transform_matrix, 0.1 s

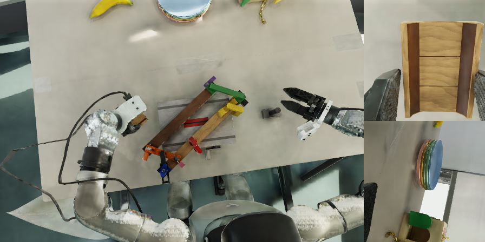R 319 -205 170, 56 75 -34, 21 27 94, 74. L 308 234 91, 15 -29 -94, -85 -52 2, 46. Camera 176 101 833, 16 -2 -99, -10 -99 0
right matrix: -0.799 0.207 0.565 0.319 0.602 0.269 0.752 -0.205 0.004 0.941 -0.339 0.170; gripper: 0.074
left matrix: 0.498 -0.853 0.155 0.308 -0.803 -0.521 -0.289 0.234 0.327 0.019 -0.945 0.091; gripper: 0.046

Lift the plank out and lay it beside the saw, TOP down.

right matrix: -0.798 0.208 0.566 0.319 0.603 0.268 0.751 -0.205 0.004 0.941 -0.339 0.170; gripper: 0.075
left matrix: 0.517 -0.844 0.142 0.307 -0.813 -0.536 -0.226 0.250 0.267 0.001 -0.964 0.069; gripper: 0.001
